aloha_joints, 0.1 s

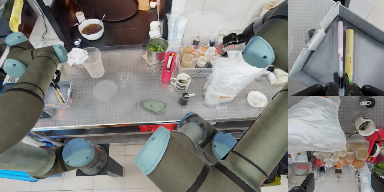R joints 45 -128 111 -96 -70 -40, 372 -368 420, 50 0 -87, 1 100 0, 88. L joints 103 -92 115 -106 -93 -20, 372 519 158, -12 -8 -99, -56 83 0, 9. Camera -140 19 920, 49 1 -87, -3 -100 -2
[1.800, -1.605, 2.007, -1.850, -1.631, -0.343, 0.10, 0.780, -2.234, 1.941, -1.672, -1.219, -0.704, 1.00]

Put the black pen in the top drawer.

[1.799, -1.594, 2.025, -1.877, -1.631, -0.343, 0.00, 0.780, -2.234, 1.941, -1.672, -1.219, -0.704, 1.00]
